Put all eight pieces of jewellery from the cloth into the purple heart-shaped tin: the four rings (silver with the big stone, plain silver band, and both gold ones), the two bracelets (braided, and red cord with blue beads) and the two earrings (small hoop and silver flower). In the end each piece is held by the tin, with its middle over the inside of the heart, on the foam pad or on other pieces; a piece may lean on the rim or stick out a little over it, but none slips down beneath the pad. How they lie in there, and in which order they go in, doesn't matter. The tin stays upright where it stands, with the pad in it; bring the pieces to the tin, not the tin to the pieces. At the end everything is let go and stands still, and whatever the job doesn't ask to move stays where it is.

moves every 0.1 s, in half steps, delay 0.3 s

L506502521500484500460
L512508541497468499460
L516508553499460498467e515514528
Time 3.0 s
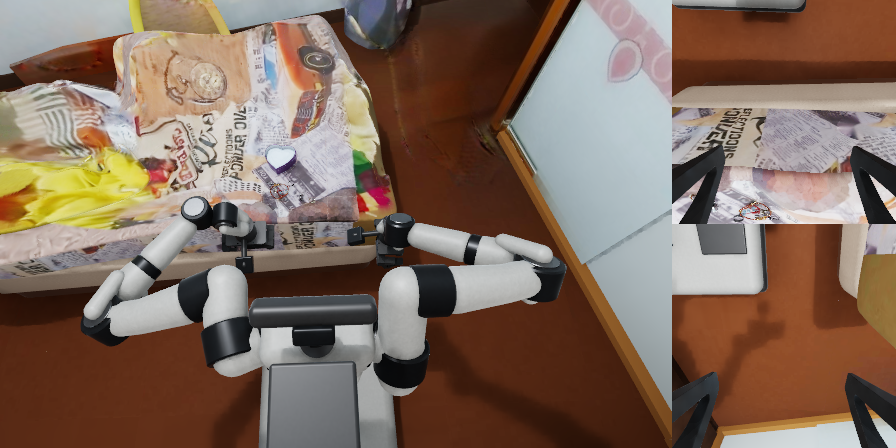C563 R540765364501600497498503600089e597677315 L448763365502600503400502493089e392707301

L515506555499460498487e513502529
L514500558502462499500
L516502557502462499500
L519508551499462498500e519512533
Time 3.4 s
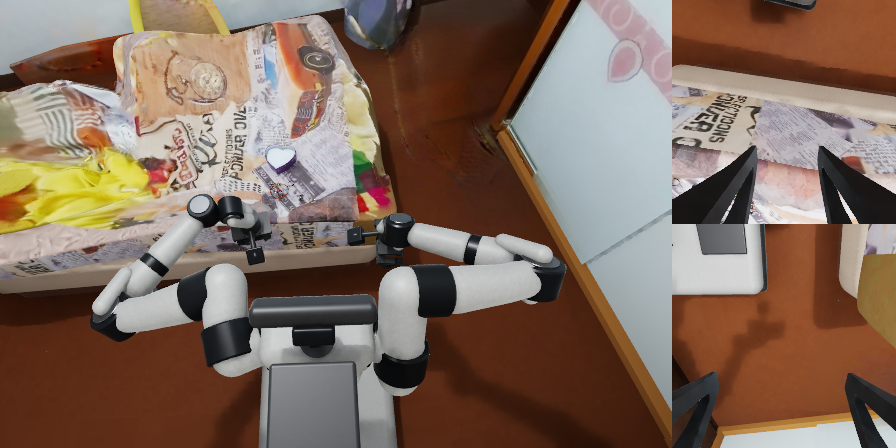C563 R540765364501600497498503600089e597677315 L450765374501600502405501469041e395710305

L518510549496460497500e519500537
L514500558500460500500
L517498559502462499500
L521508550499464498500e527504540
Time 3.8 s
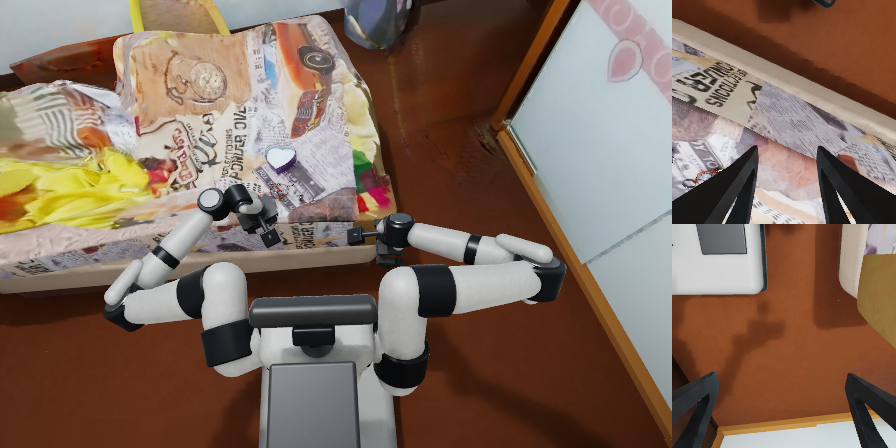C563 R540765364501600497498503600089e597677315 L453766384500600501417501444041e399713311

L522512547496462497500e526492543
L516502557500462500500
L518496562502462499500
L522504552499462498500
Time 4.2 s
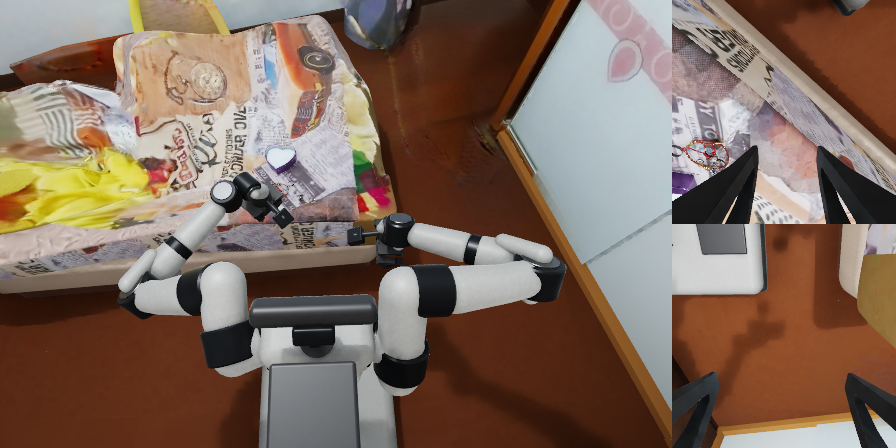C563 R540765364501600497498503600089e597677315 L455767395499600500436500423041e404715318

L524512546497464499500e535486547
L522510547497464499500e536474549
L519500555502462499500
L516494539504478498500
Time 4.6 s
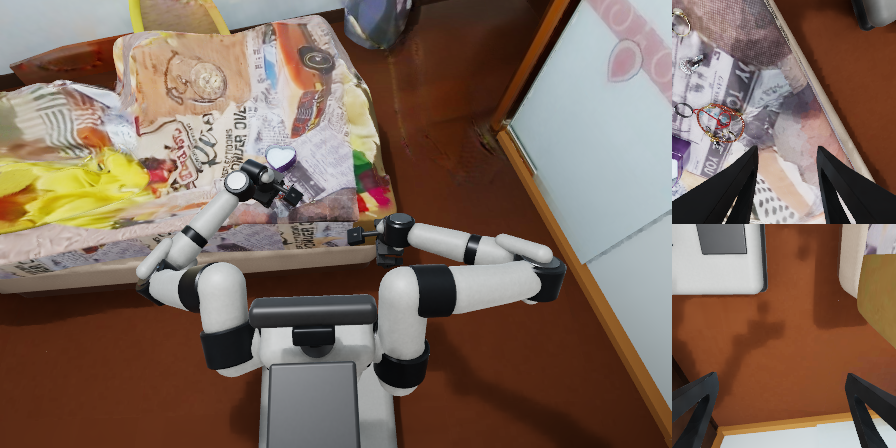C563 R540765364501600497498503600089e597677315 L457768407499600501460500408041e411715326

L519502528499482498500e526478529
L513506529497478499500e529470535
L511500535500476500500
L515498521501488497500
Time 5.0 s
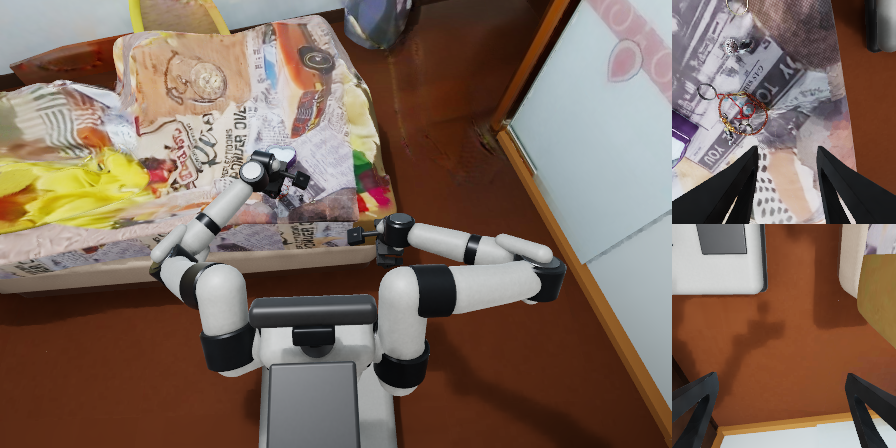C563 R540765364501600497498503600089e597677315 L459768415499600501479501402041e417712333

L515502517501490497500
L506508517500488500500e517472520
L506506517500486500500e518464522
L508496516500490500500
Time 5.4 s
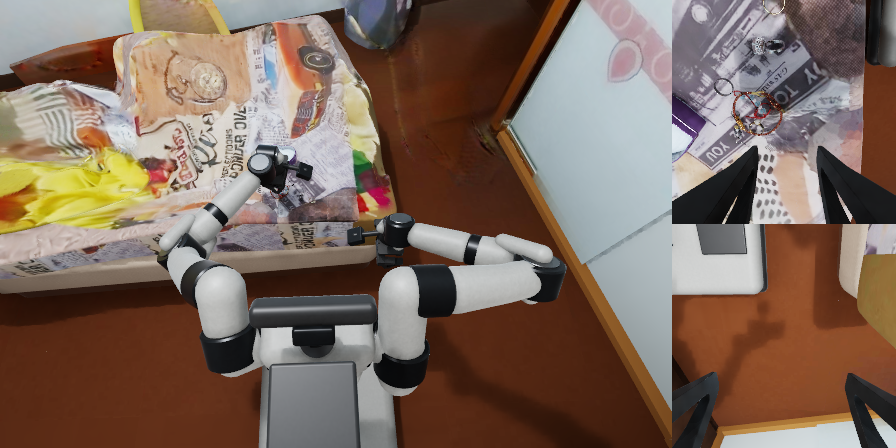C563 R540765364501600497498503600089e597677315 L461768419499600501490500400041e421709338

L511498512500492500500
L509504509500492500500
L505506509500492500500e515478512
L505504511500492500500e516474514
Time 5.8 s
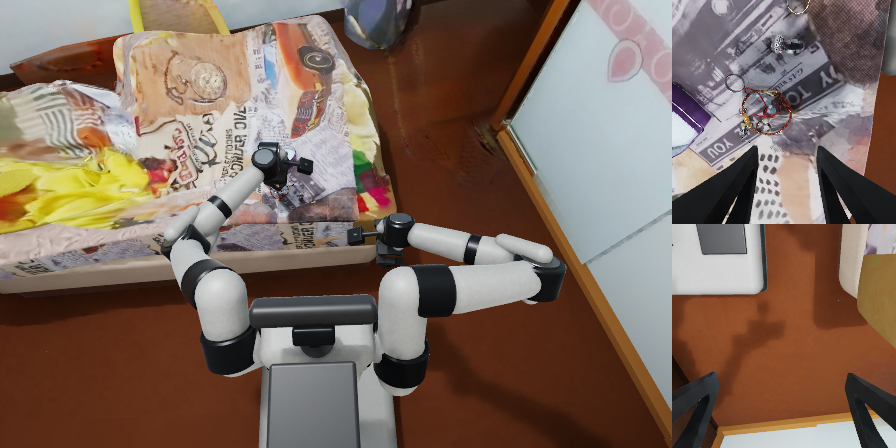C563 R540765364501600497498503600089e597677315 L462768422499600501498501400041e424705341

L505500509
L507500505
L504504500
L502506499
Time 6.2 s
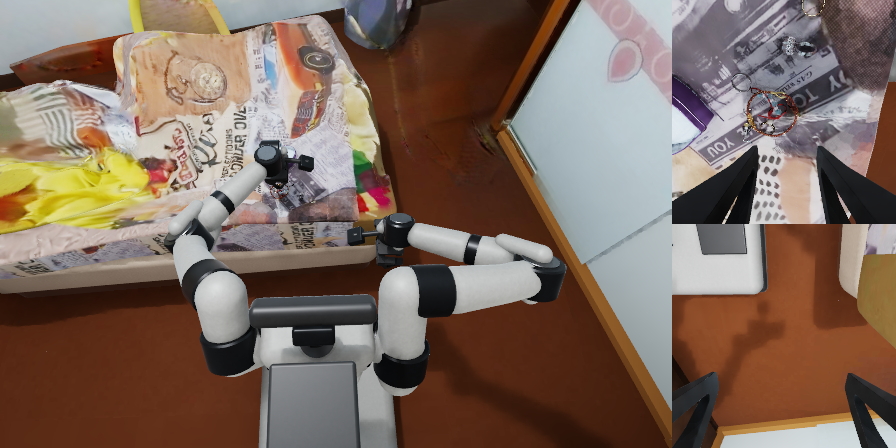C563 R540765364501600497498503600089e597677315 L462768424499600501503501400041e426702342

L502504499
L502506499
L502504499
hold
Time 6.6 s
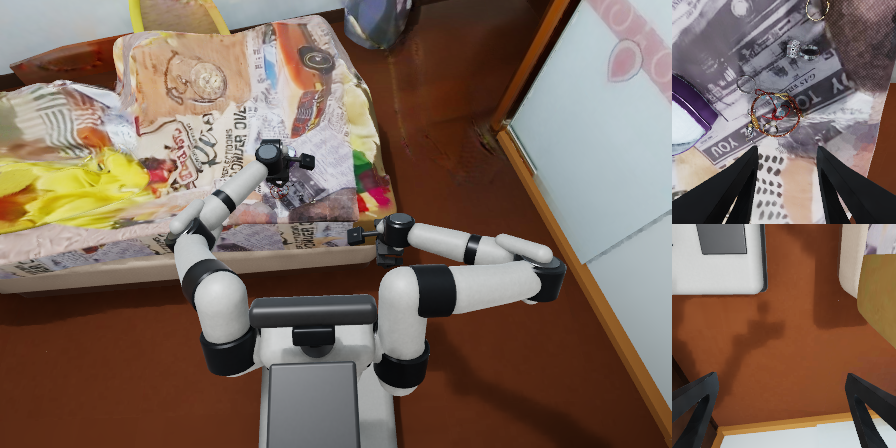C563 R540765364501600497498503600089e597677315 L462768424499600501503501400041e427702343

hold
L526518493499504498500
L544532489500508500500
L545534486498508501500
L535530489498506501500
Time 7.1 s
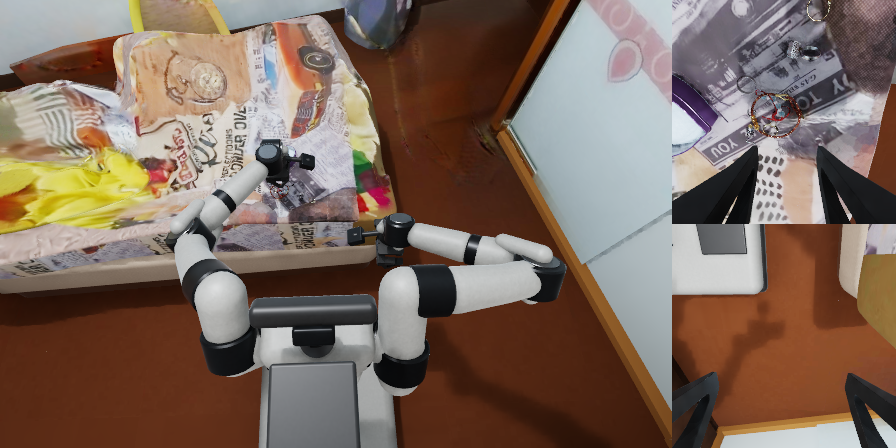C563 R540765364501600497498503600089e597677315 L463768425499600502503502400041e428703343

L522522495500506500500
L521522494e512496505
L520522492500506500500e513492507
L518512495
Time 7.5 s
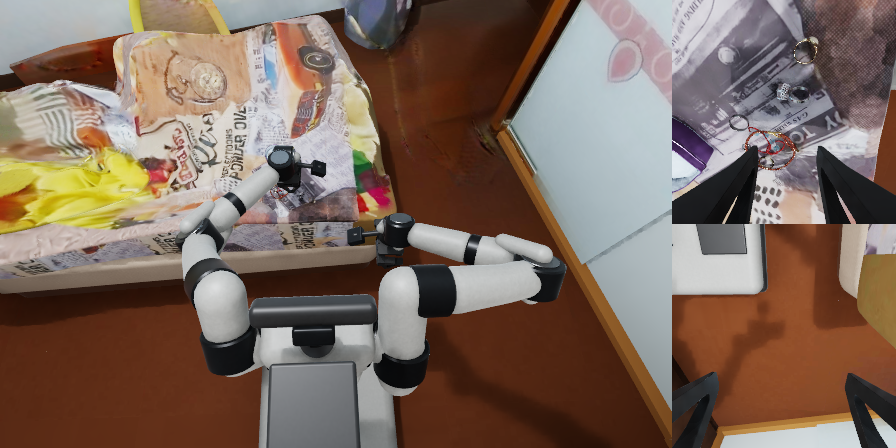C563 R540765364501600497498503600089e597677315 L471774423500600501498501400041e431705344

L513500504
L510502502501502502500
L509504500
L506506499501504502500
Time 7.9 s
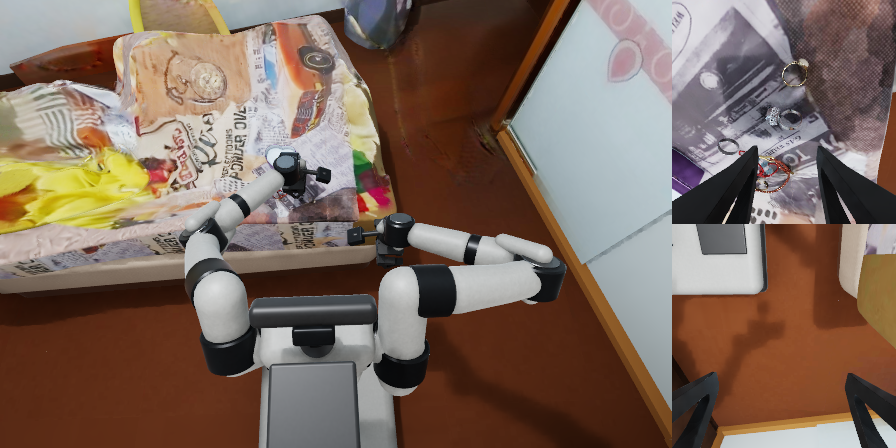C563 R540765364501600497498503600089e597677315 L475778421500600500496500400041e433705345

L506508499
L506508499
L506506499
L504504498
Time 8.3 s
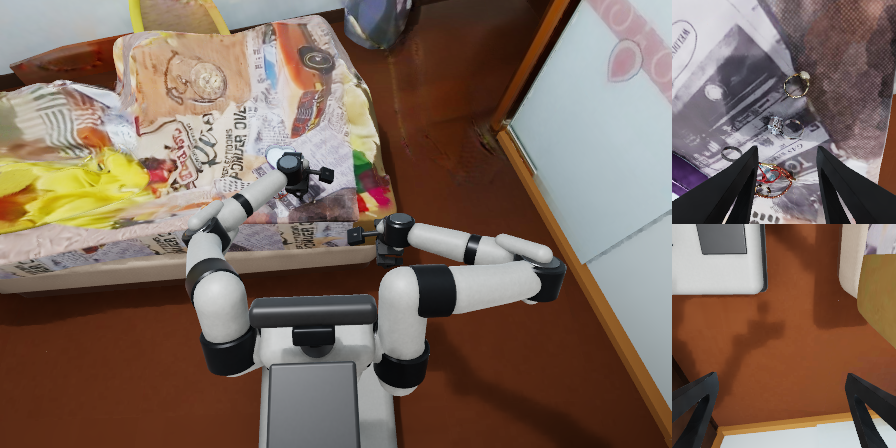C563 R540765364501600497498503600089e597677315 L476778421500600501495500400041e434705345

L499504498
L496504497
L497504499
L497504499
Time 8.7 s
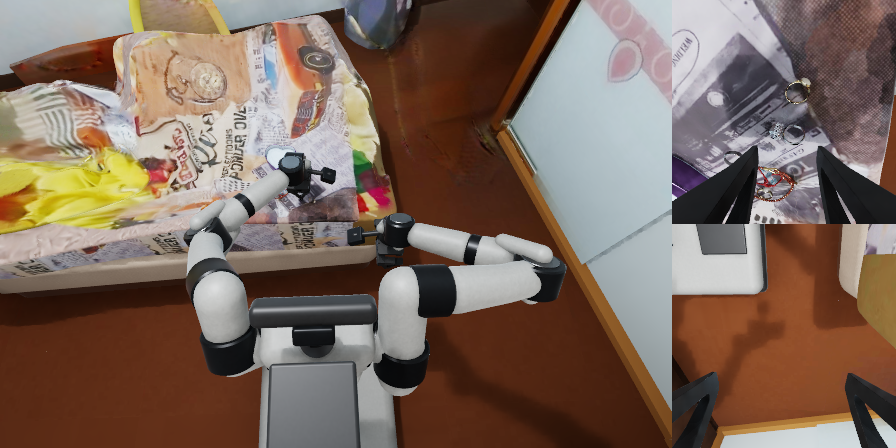C563 R540765364501600497498503600089e597677315 L477779421500600501494501400041e435705345

L497502499
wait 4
L499508503490504498500
L498518505480506497500
L500526504487500496500
L509532500
L511530495
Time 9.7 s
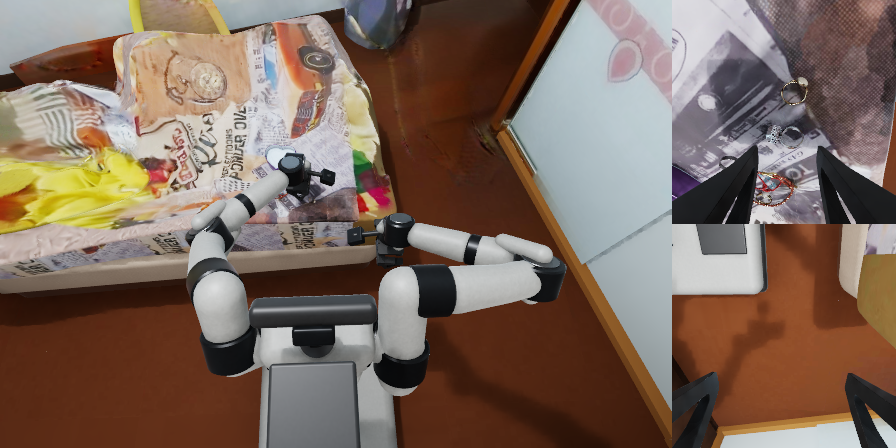C563 R540765364501600497498503600089e597677315 L476782421499600494492494401041e437706346

L507520496
L501506502e509492504
L502502504e507488505
L500500504500500500480
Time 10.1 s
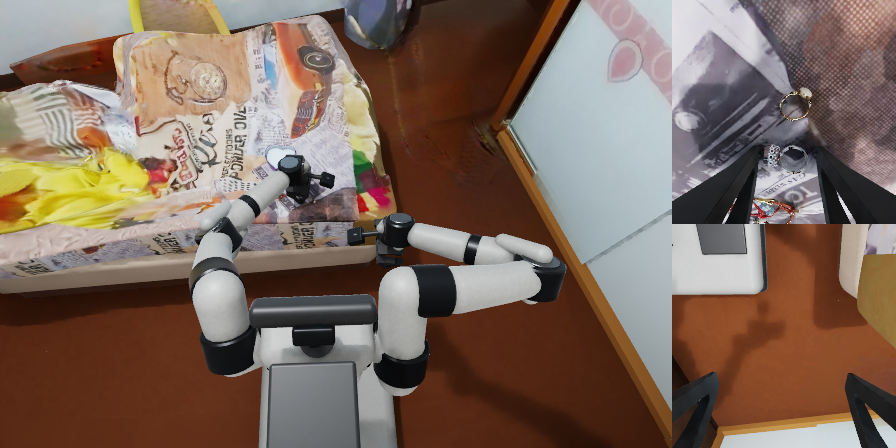C563 R540765364501600497498503600089e597677315 L477787421501600492492492401042e440708347

L501500502500502500480
L501500502502500499490
L501500502500500500495
L502500499500500500495
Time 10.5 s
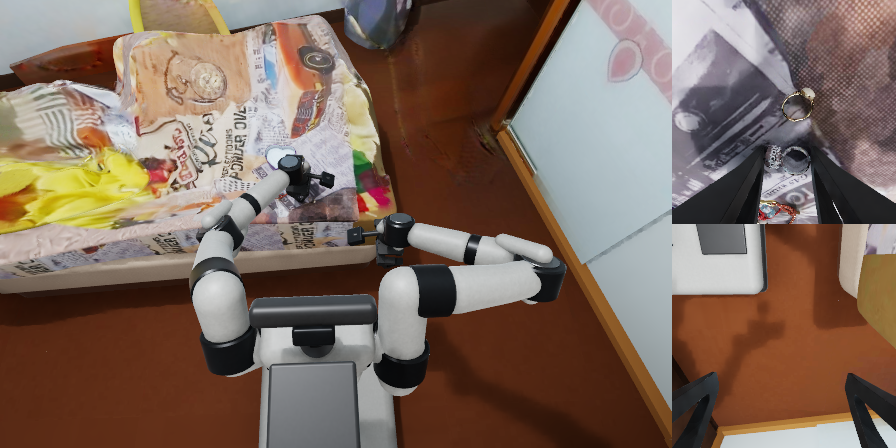C563 R540765364501600497498503600089e597677315 L477787421501600492492492401028e441707347

L501500497500500500495
L499492498500500500505
L502482499
L498468501
L496456502
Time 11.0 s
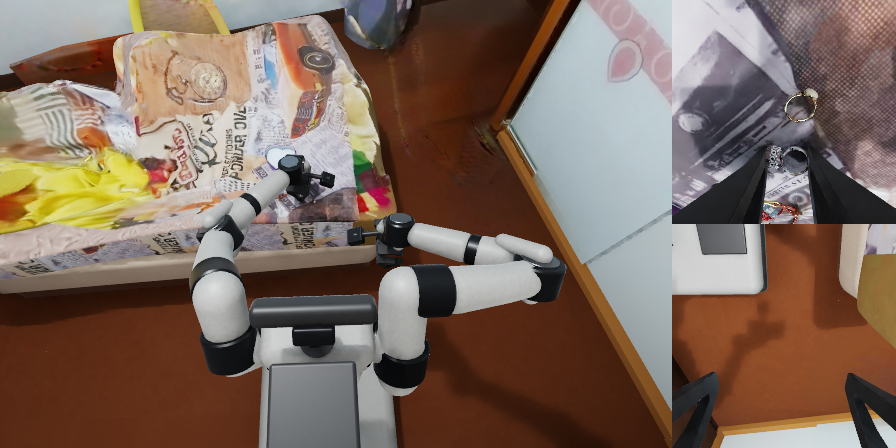C563 R540765364501600497498503600089e597677315 L477787421501600493491493401028e441706347

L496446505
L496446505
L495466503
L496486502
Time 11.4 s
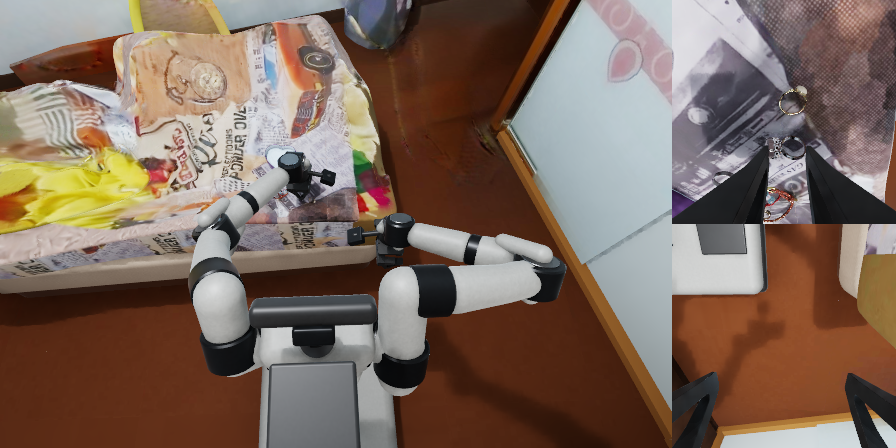C563 R540765364501600497498503600089e597677315 L478781421501600492491493401021e439704347

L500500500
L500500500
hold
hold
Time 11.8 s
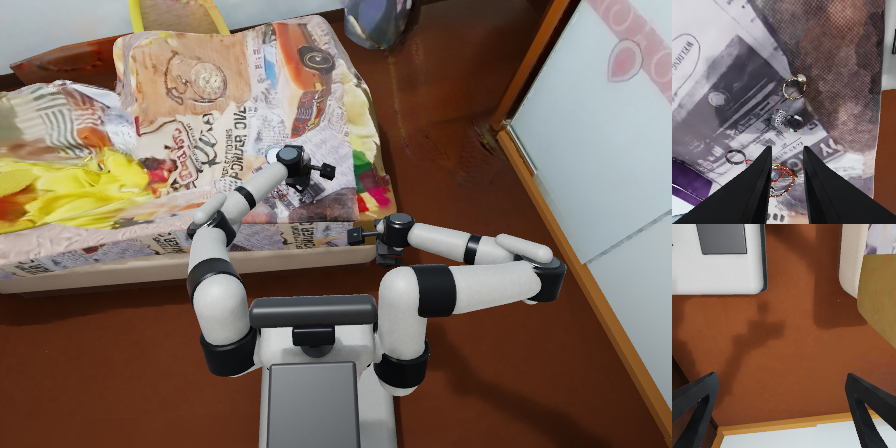C563 R540765364501600497498503600089e597677315 L477776422501600493491493401021e438701347

hold
L502502499502512499519
L504508500501522497519
L502514499501528497511
L496516500504526498500
L492516502504524498500
L492514502502524499500
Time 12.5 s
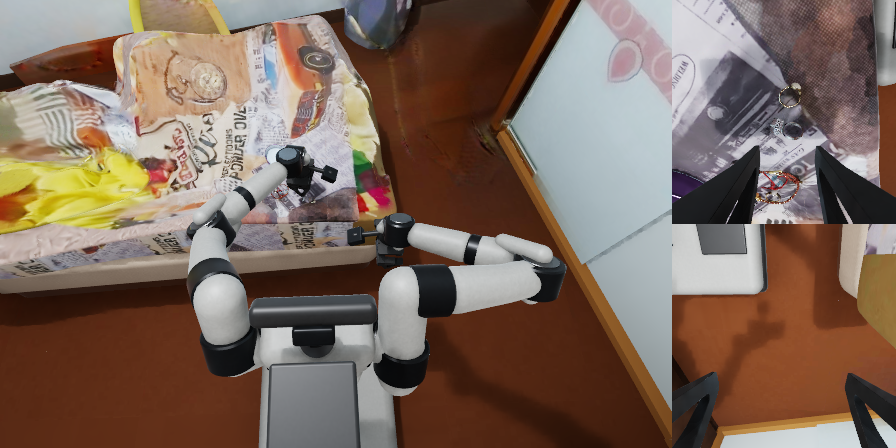C563 R540765364501600497498503600089e597677315 L480777421502600493477493403040e437702347

L494522501502514499500
L497526504
L496530502e513504503
L503528501e513504504
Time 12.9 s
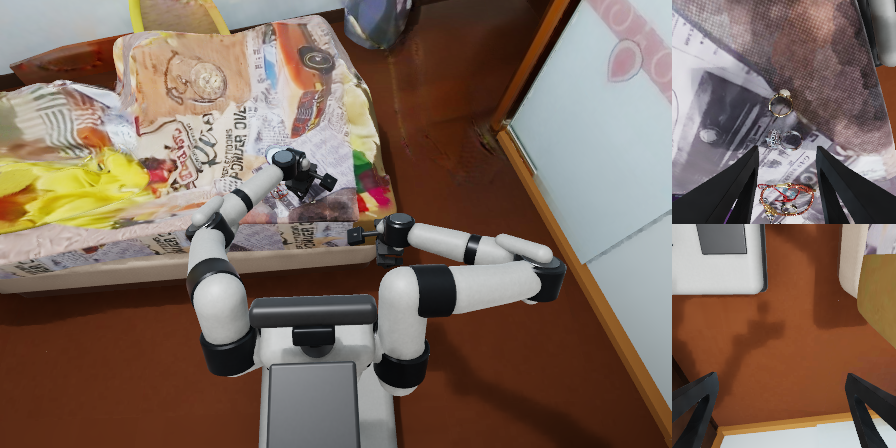C563 R540765364501600497498503600089e597677315 L479781421501600493462494408040e437703347

L506520499
L508512503
L505508504
L501506502
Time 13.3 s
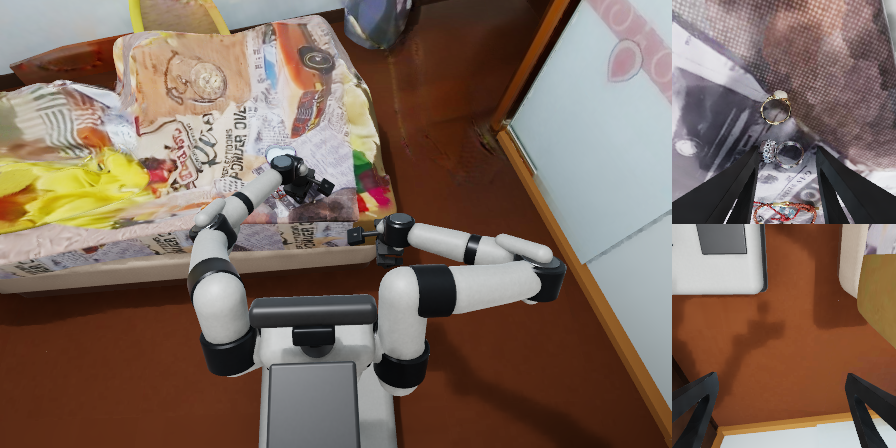C563 R540765364501600497498503600089e597677315 L478787420501600493463494407040e438704347

L501506502502500499482
L501506502502500499482
L500504500500500500490
L500504500500500500494
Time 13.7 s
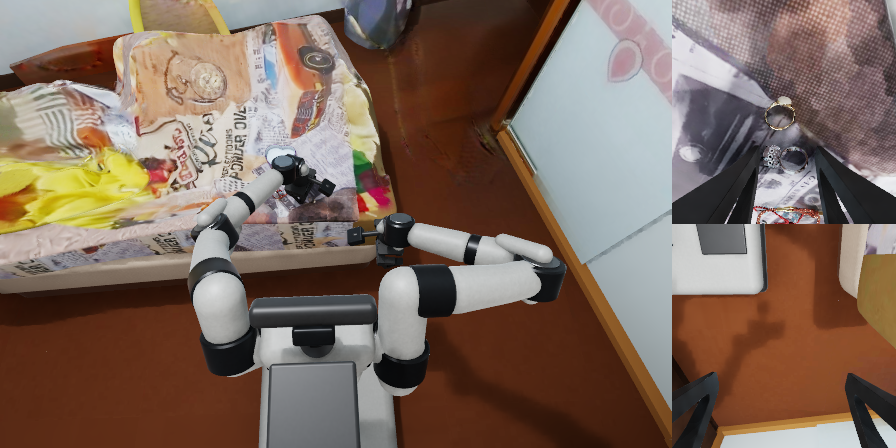C563 R540765364501600497498503600089e597677315 L479787421502600494463495407031e439704347

L499504498500500500494
L499504498500500500494
L500494500500500500504
L500484500
L500468500
L500456500
L496446505
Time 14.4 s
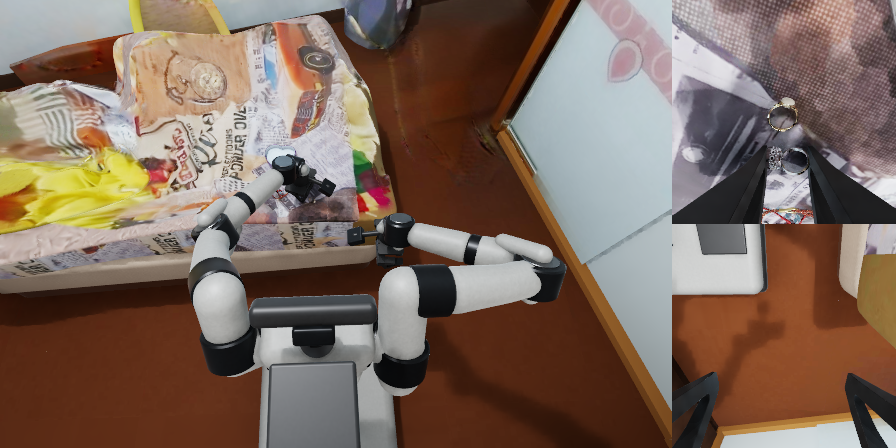C563 R540765364501600497498503600089e597677315 L479787421502600494463495407028e438704347

L496442505
L496462502
L496482502
L497494499
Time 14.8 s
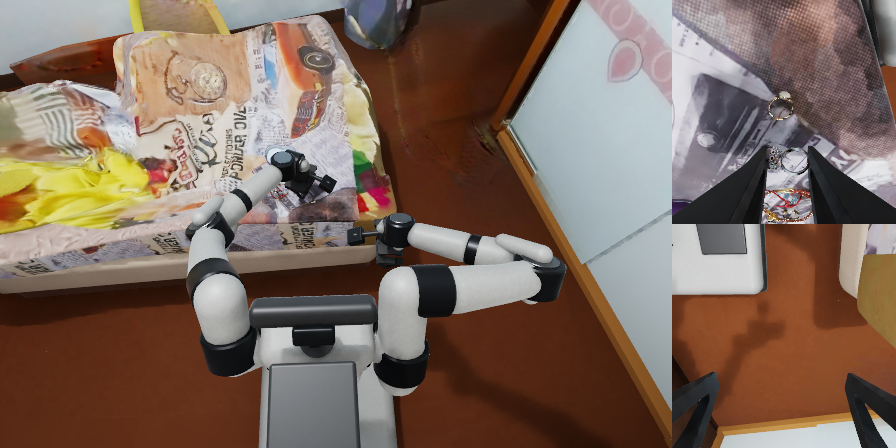C563 R540765364501600497498503600089e597677315 L479779421502600494462495407028e436701347

L496494497
L496494497
L496494497
L500496500
